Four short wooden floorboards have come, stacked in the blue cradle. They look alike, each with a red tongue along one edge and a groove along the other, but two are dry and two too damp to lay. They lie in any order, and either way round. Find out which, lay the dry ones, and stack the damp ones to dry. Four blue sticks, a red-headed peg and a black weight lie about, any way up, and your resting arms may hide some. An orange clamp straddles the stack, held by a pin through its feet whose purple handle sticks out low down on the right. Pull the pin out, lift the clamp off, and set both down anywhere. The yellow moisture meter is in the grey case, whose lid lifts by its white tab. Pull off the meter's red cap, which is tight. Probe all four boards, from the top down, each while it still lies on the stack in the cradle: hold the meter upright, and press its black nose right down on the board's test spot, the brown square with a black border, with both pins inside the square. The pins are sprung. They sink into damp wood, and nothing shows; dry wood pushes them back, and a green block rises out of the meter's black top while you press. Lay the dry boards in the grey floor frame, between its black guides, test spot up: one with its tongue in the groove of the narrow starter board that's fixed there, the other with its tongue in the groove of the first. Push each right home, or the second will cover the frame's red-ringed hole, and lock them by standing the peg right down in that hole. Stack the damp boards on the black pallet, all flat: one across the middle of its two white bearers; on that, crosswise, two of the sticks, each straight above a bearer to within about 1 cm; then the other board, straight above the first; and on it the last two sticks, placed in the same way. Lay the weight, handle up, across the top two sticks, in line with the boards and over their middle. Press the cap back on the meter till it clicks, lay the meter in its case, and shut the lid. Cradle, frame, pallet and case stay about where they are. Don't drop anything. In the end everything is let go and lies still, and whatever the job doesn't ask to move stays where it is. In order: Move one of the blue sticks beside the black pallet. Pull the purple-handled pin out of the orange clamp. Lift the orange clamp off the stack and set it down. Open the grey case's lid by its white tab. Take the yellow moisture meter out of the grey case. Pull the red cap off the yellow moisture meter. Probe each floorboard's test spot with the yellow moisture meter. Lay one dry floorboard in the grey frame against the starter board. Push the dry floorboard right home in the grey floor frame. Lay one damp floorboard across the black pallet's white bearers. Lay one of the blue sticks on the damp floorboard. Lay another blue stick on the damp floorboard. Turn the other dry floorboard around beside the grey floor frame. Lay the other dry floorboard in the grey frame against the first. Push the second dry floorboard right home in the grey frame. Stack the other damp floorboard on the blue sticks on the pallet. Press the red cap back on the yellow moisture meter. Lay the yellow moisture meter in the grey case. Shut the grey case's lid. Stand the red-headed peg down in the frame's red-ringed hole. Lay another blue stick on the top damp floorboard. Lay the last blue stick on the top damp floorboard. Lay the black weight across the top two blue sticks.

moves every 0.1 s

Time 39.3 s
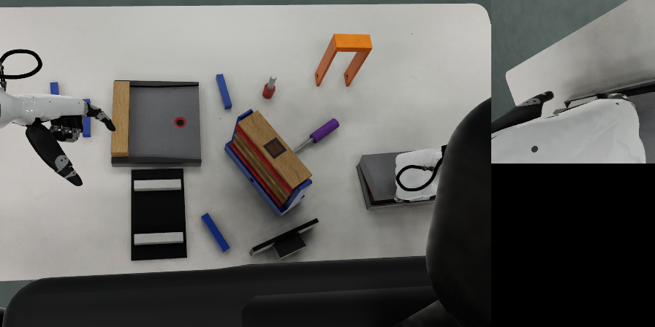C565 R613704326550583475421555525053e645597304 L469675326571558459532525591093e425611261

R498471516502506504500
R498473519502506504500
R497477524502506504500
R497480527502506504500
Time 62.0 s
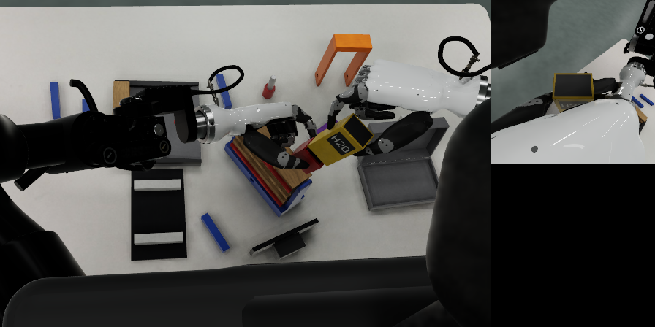C565 R553641323438560450426475562038e655593292 L548662326587508451549509587028e446613296

R505471496
R504474496
R503480498
R502489498
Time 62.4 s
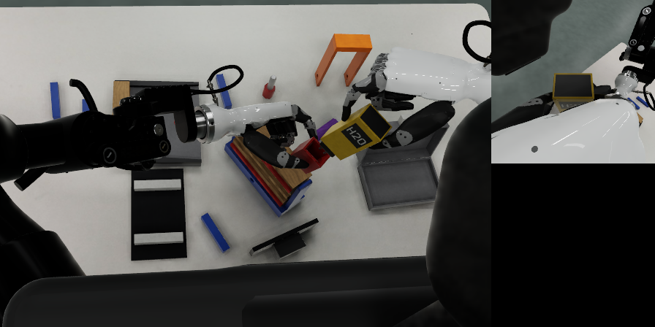C565 R555633322438561450426475562038e657590288 L548662326587508451549509587028e446613296

R500495499
R499498499
R499498499
R499498500
R499498500
R499498500
hold
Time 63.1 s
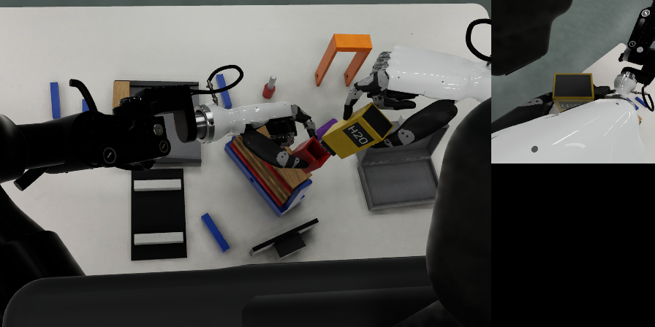C565 R554632322438561450425475562038e657590288 L548662326587508451548509587028e446613296

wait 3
L498502500501500501490e499499499
L493509500502500504490e497500498
L487519499503499508490e494500495
L480527498504498511490e492501493
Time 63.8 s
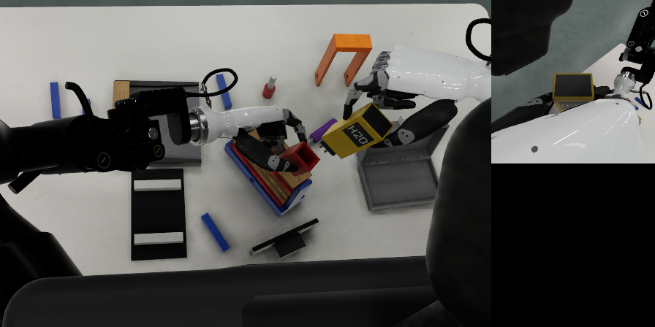C565 R554632322438561450425475562038e657590288 L544668326586518452547509588028e444613295

L472534497506498513490e489501490
L465538497507498515490e487501488
L459541496508498517490e486500485
L453542496509498519490e485500483
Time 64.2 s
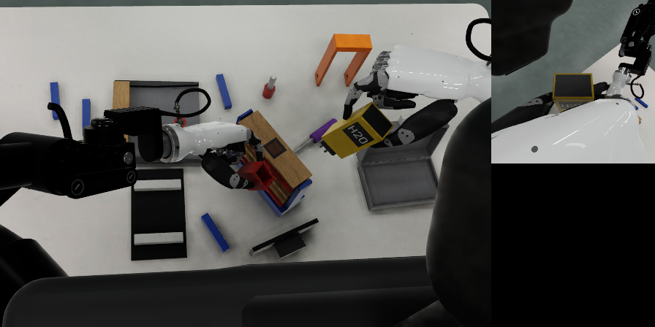C565 R554632322438561450425475562038e657590288 L531683325581540457543509590028e440613291

L448541496509497520490e484500481
L445538495510497520490e484499479
L443534493511497519490e484498478
L443528492511497518490e485497477
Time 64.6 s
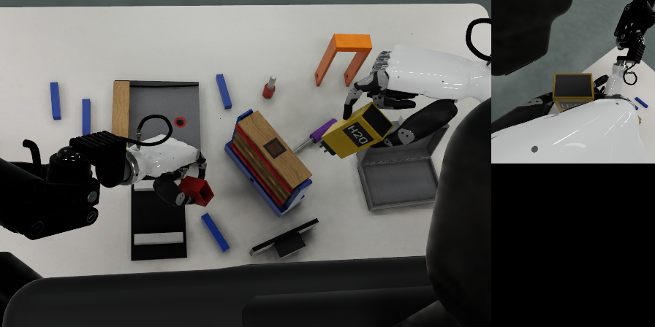C565 R554632322438561450425475562038e657590288 L506701323562572470538506592028e433612282

L445522492511498518490e486496476
L448517491511499517490e487496476
L452512489511499515490e488495476
L456507489511499513490e490494476
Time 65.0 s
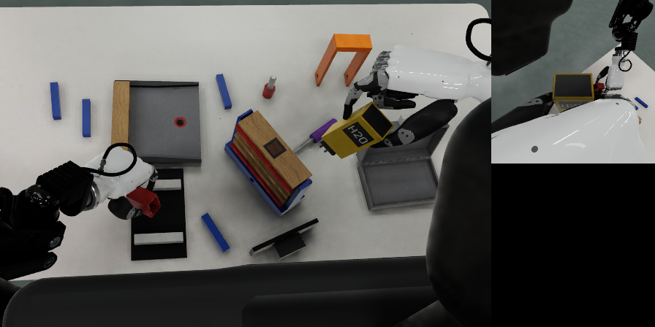C565 R554632322438561450425475562038e657590288 L485708320542589485537498593028e428610272

L462502489511499511490e491494477
L468498488510500510490e493493478
L474496488508500508490e494493480
L479495490507500506490e496494483
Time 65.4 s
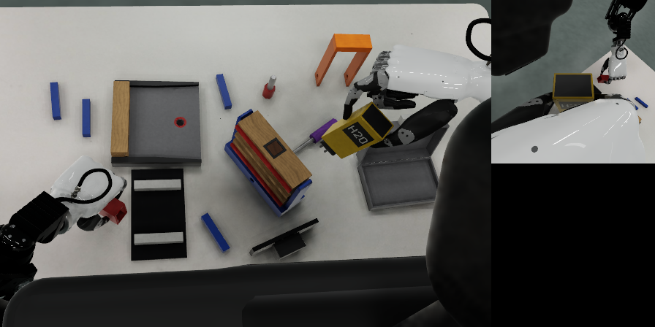C565 R554632322438561450425475562038e657590288 L473707316531595497539490592028e426608265

L483495491506500505490e497494485
L488494493505500504490e498495488
L492496494504500503490e498496491
L496497496e499498495
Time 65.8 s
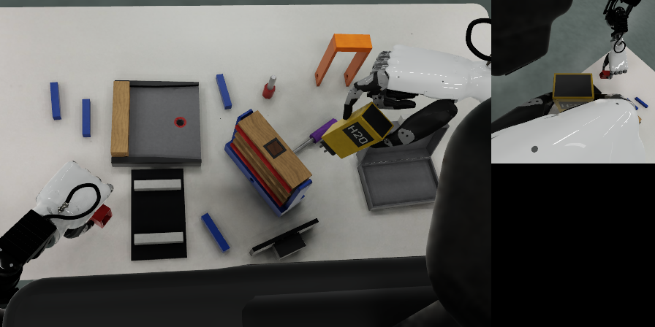C565 R554632322438561450425475562038e657590288 L468705314524597505540485590028e424606260

L499499497e500499498
hold
hold
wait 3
L500504501
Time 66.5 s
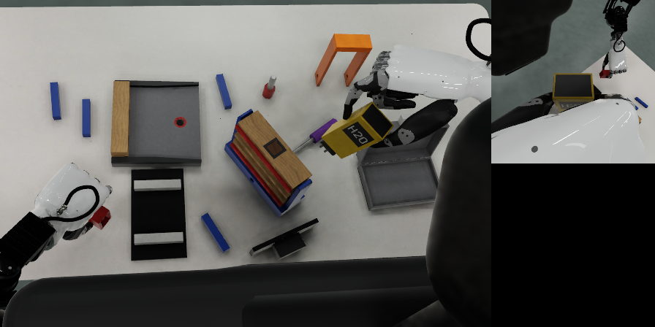C565 R554632322438561450425475562038e657590288 L467705313524597506540485590028e424606260

L500508501
L500513500499500499490
L501516500
L501515499
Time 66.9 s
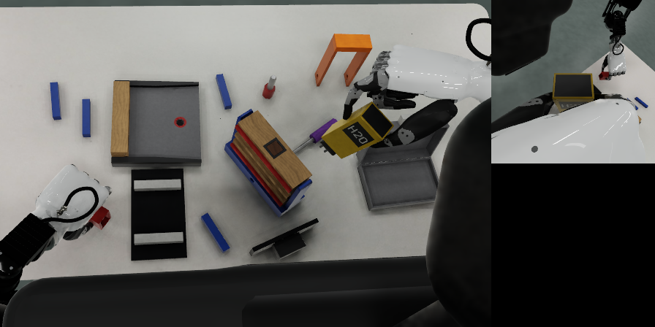C565 R554632322438561450425475562038e657590288 L467709314525597506540484590028e425609262

L502513499
L501513499498500499490e500511500
L501512499e500511498
L499512493
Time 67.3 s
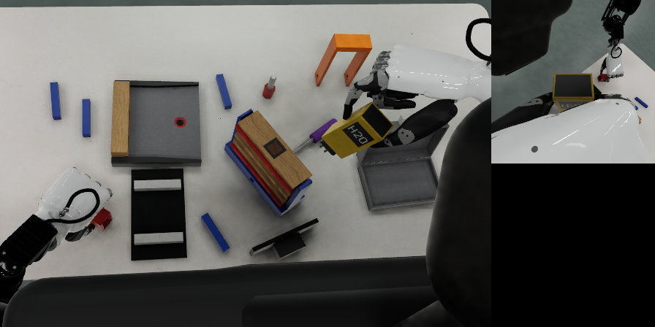C565 R554632322438561450425475562038e657590288 L467714314526597505540485591028e425613263

L501508497
L501504500500500500535
L501501500500500500535
L501500500500500500523
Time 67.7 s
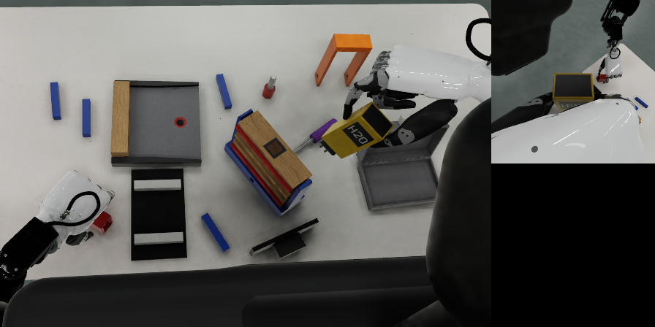C565 R554632322438561450425475562038e657590288 L467715314526597504539486591049e425614264

L501500500500500500506
hold
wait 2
L500496500
L500492500
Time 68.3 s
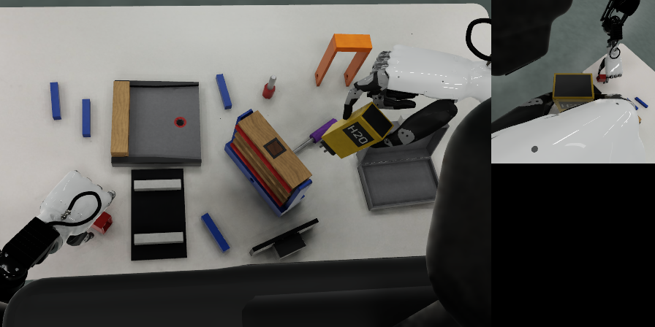C565 R554632322438561450425475562038e657590288 L468714314526597504540486591052e425613263

L499487501
L499485501
L498486502e497492487
L498488502e498493487
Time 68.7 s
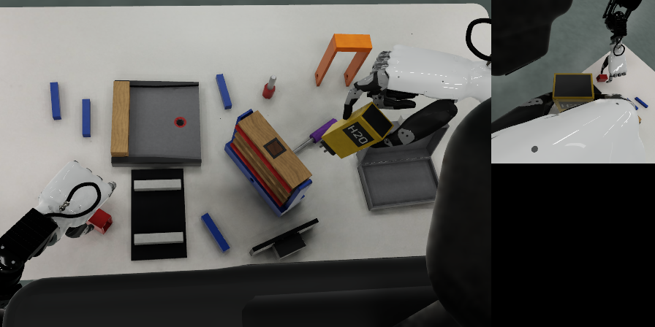C565 R554632322438561450425475562038e657590288 L468708315526596505540485590052e424610260

L497493494
L499494498
L499497500
hold
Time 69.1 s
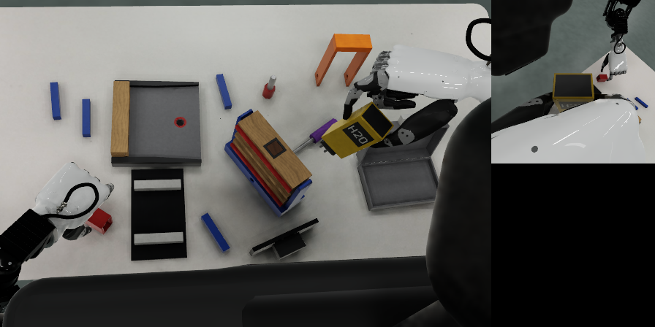C565 R554632322438561450425475562038e657590288 L467707314525597504540486591052e424608258

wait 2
R499504503500500499490e498502504
R494515513498502496490e493508515
R488531524496505492490e485517527
R482542530494506491490e479527535
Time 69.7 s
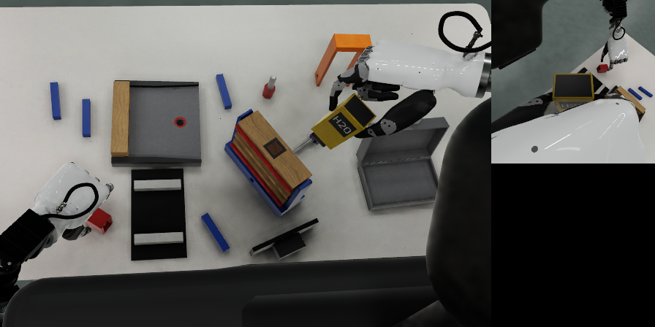C565 R552637328440564452427480565038e654593293 L467707314525597504540486591052e424608257

R477548529492507491490e474536536
R475551525492508492490e472542532
R476548518492508493490e472543524
R480539511492506495490e476537516
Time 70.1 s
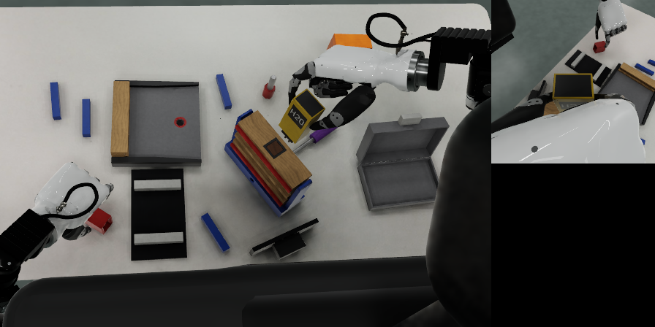C565 R542659340442566452434497575038e643609307 L467707314526597504540486591052e424608257

R486525505494504498490e484524509
R494511501497502499490e493510503
R499503499
hold
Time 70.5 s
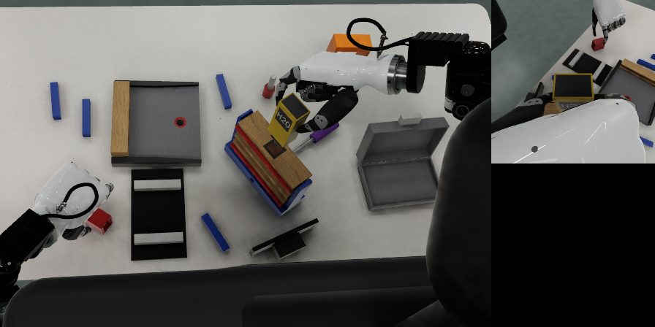C565 R540663341442565451436501577038e639614309 L467707314526597504540486591052e424608257

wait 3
R501508499
R500513499500499500490
R500511499
R500508500
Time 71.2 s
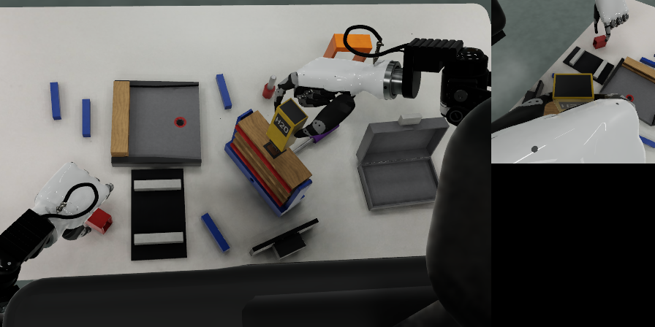C565 R540666341442565451436501577038e639616308 L467707314526597504540486591052e424608257

R500508500
R501509500
R501509500
R501508500
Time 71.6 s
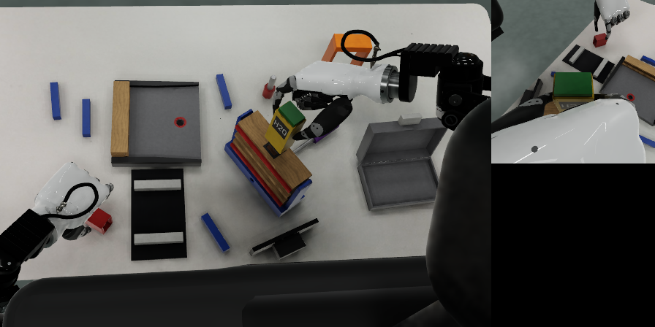C565 R540669341442565451436501577038e639617308 L467707314526597504540486591052e424608257

R501508500
R501509500
R501506500
R501503500
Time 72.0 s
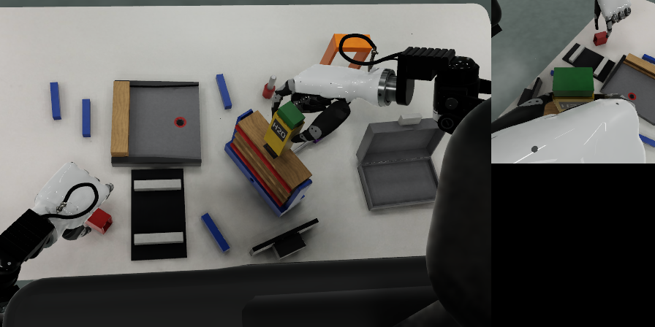C565 R540671341442565451436501577038e638618308 L467707314526597504540486591052e424608257

R501502500
R501502500
R501502500
R501502500
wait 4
R500496500
R500490500
R505479503
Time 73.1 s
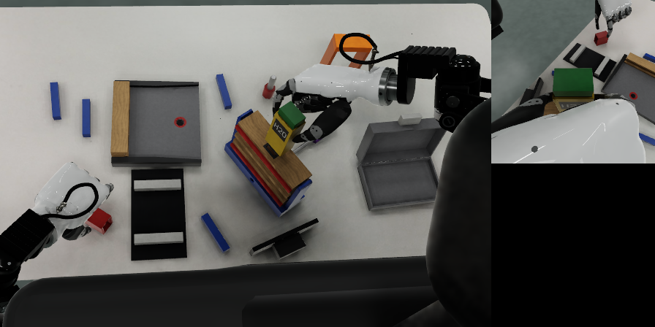C565 R541669341442565450436502577038e639617308 L467707314526597504539486591052e424608257

R508471508
R517478516
R524486522
R528490526
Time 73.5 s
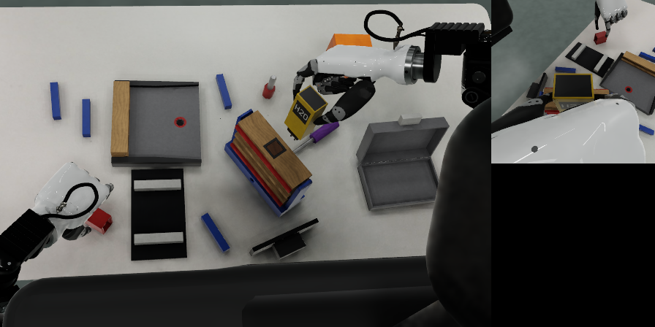C565 R548663347443565450435502576038e642613307 L467707314526597504539486591052e424608257

R527490526
R526491525
R523491522
R516492515
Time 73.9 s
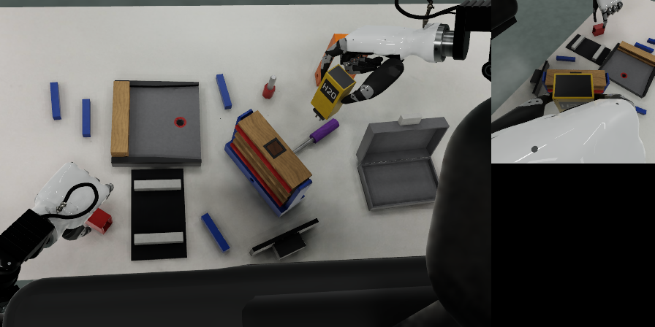C565 R559662355443565450436502577038e643611306 L467707314526597504539486591052e424608257

R512493512
R511493511
R510493511
R508493509
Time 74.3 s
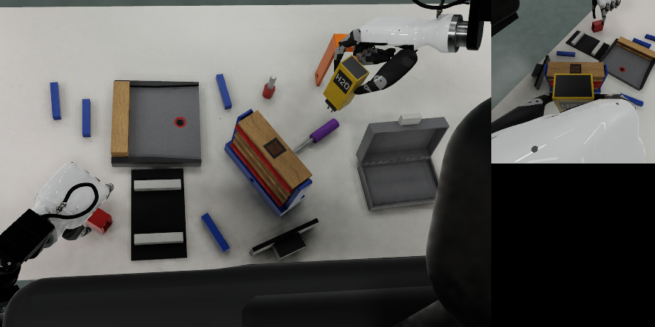C565 R564661359442565450436502577038e643610307 L467707314526597504539486591052e424608257

R506494507
R503494505
R502494505
R503494505
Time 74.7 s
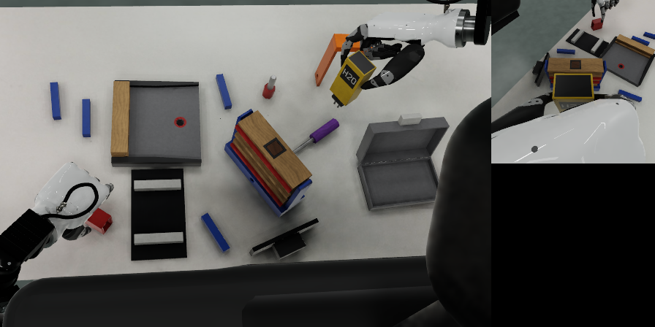C565 R566661361442565450436502577038e642610307 L467707314526597504539486591052e424608257

R503494505
R503494504
R500495503
R498495501
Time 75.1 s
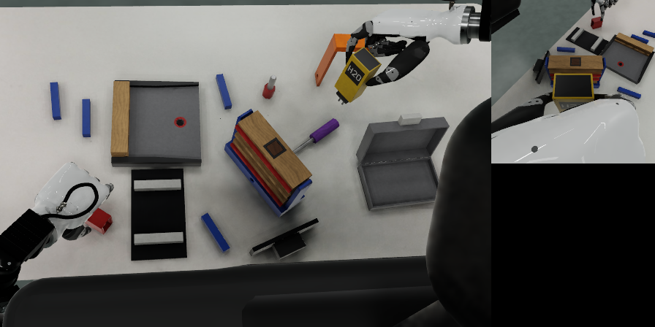C565 R568660363442565451436502577038e642609307 L467707314526597504539486591052e424608257

R497495500
R497495500
R497495500
R497495500
R498496500
R499497500
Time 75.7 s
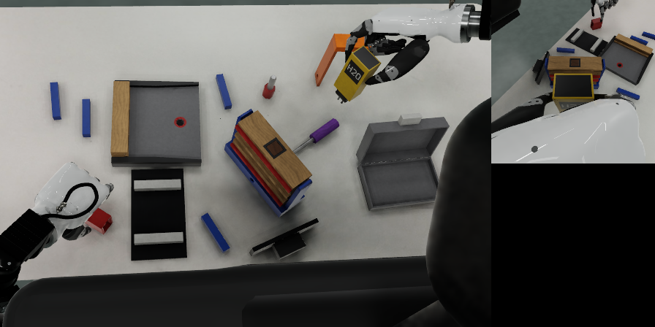C565 R568659363442565451436501577038e642609307 L467707314526597504539486591052e424608257

hold
hold
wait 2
L501496504e500498500
L504486513501500501500e500494500
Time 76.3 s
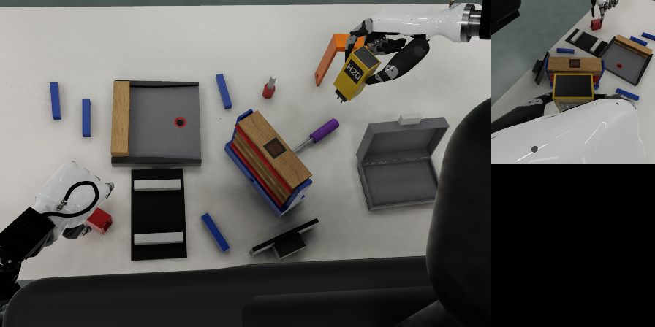C565 R567659363442565451436501577038e642609307 L468706314526597504539486591052e424608257

L510471523e501488499
L517457529502500502500e501484497
L521447528503502502500e501482494
L525444519503504502500e501482491
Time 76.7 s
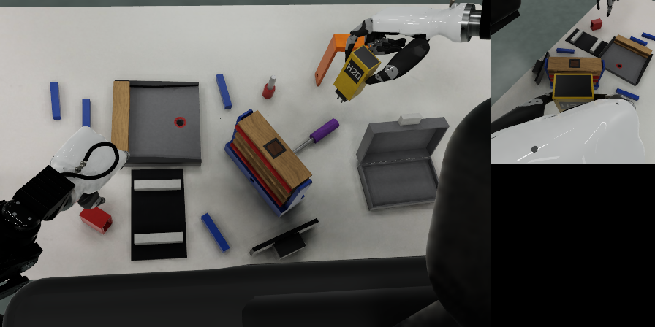C565 R567659363442565451436501577038e642609307 L474692322523597503540488591052e424602256

L526445511503505502500e501485490
L525452502502506502500e501488490
L519463498501505503500e501492491
L512476499502503502500e501496495
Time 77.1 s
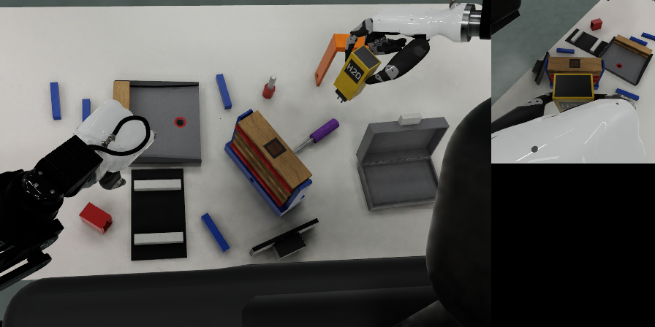C565 R567659363442565451436501577038e642609307 L484673323520598502547488587052e425597252

L504492499e500498497
L500498501
hold
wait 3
L500500501500501501500e500500502
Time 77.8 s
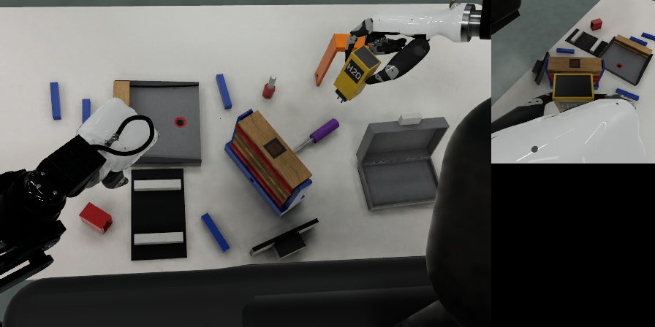C565 R567659363442565451436501577038e642609307 L485672323520598503547488587052e425597252

L502502505499502502500e501500509
L505505510499503503500e502501520
L509508514499504505500e504502530
L513510518498506506500e507503538
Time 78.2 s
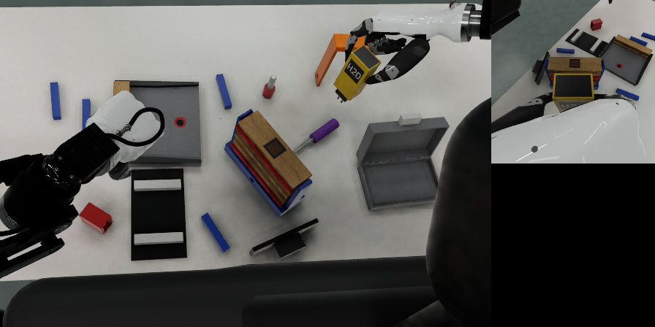C565 R567659363442565451436501577038e642609307 L486674327514599501551492585052e426597261

L520510521498508507500e511504545
L525510523499508508500e516505549
L532511524500509508500e522506552
L539510523500510508500e529507552
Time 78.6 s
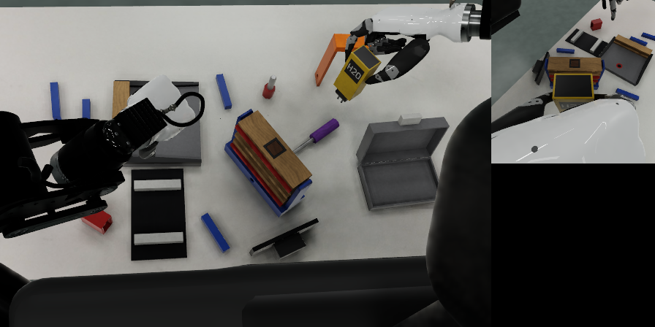C565 R567659363442565451436501577038e642609307 L496678337503600499560499580052e434599280

L545509521500510508500e534508551
L549509517500510508500e539509548
L553508513500510507500e543509543
L555507508501510506500e545509537
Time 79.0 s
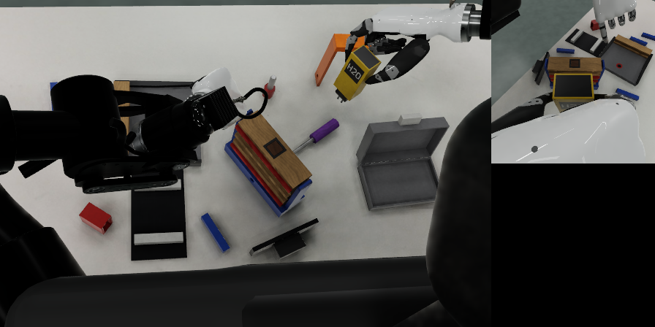C565 R567659363442565451436501577038e642609307 L514682344491600500569506572052e449603298

L553506503501510506500e545509531
L550505499501509505500e543508525
L545504497501508504500e539507519
L538503495501506503500e533507513
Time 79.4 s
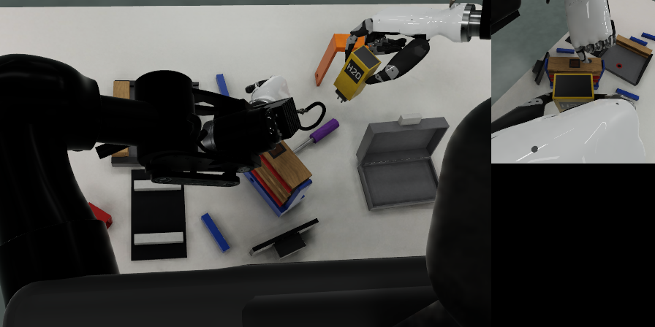C565 R567659363442565451436501577038e642609307 L532683344485599503576510565052e464606307

L529502495500504502500e525505509
L518502495500503501500e515503505
L508501498e506501502
L502500499
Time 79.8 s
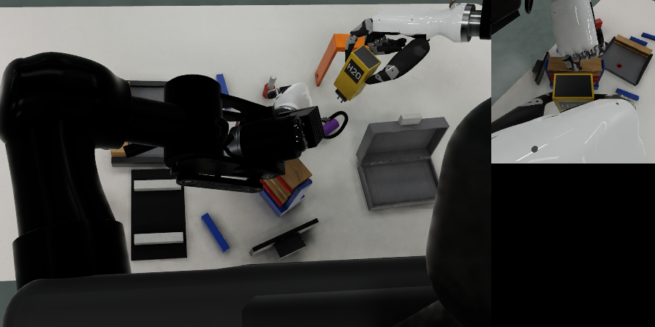C565 R567659363442565451436501577038e642609307 L538684343484599504578510562052e470607309

hold
hold
hold
L500505500500500500515
L500510500500500500515
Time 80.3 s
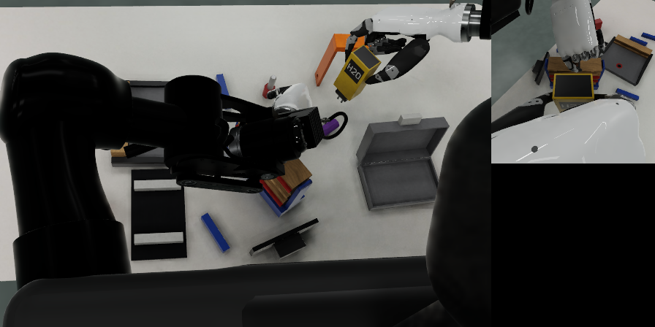C565 R567659363442565451436501577038e642609307 L538685343484599504578510562061e470608309

L500514499499500501513
L500515499499500500508
L501515499500501500505
L500514499
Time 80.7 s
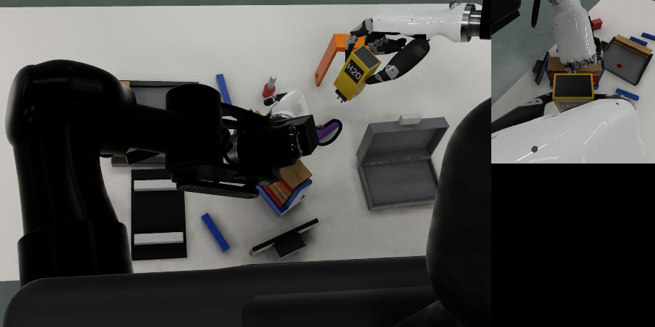C565 R567659363442565451436501577038e642609307 L538690343483598504578511562069e471611309

L501511499e499514499
L501506499500500500460e498511499
L500505497499499500460
L500502499499500500460
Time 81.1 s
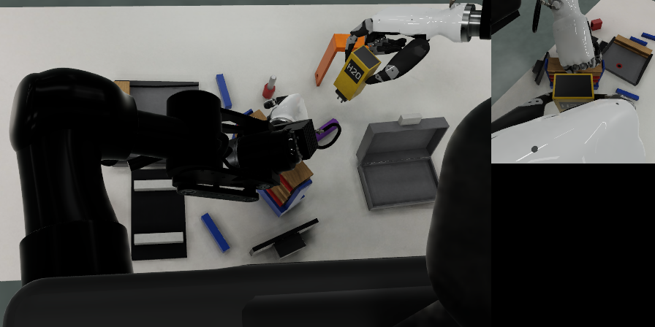C565 R567659363442565451436501577038e642609307 L538692343483598505578510562044e471614309

L500502499499500500462
L499501499499500500462
L499501498499500500462
L499499498
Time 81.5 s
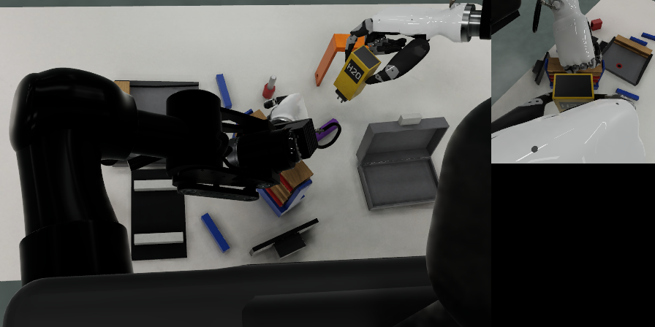C565 R567659363442565451436501577038e642609307 L538692343483598504578510562044e471614309

L499496498
L496496496
L493496496
L492496495
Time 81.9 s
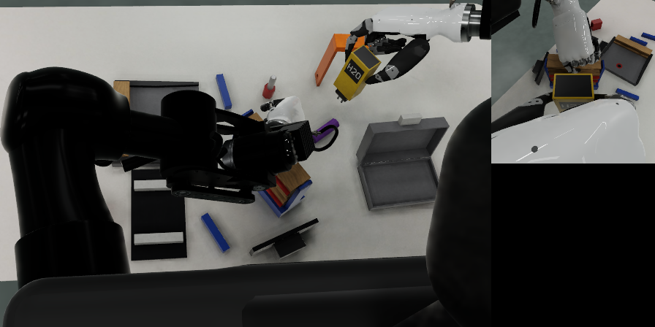C565 R567659363442565451436501577038e642609307 L536691341483599503578511562044e469613308

L492497496e489505496
L494498497e491507497
L494500497
L495498498
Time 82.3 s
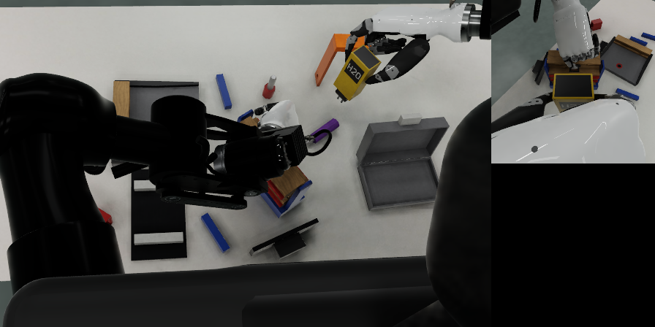C565 R567659363442565451436501577038e642609307 L534691339483598503578512562044e466615307

L495497498
L495497499
L496498499
L496498499e493506497
